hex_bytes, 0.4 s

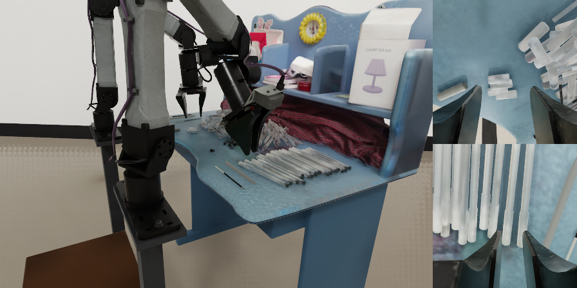R 83 240 640, 42 83 -36, -75 9 -66, 20. L -77 239 971, 10 99 6, 100 -10 -3, 46. Camera 291, 0 34 94, 100 0 0

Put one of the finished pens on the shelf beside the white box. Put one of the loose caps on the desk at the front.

7AA80D83A7BD819870C747CE80486D81C7DB78786E
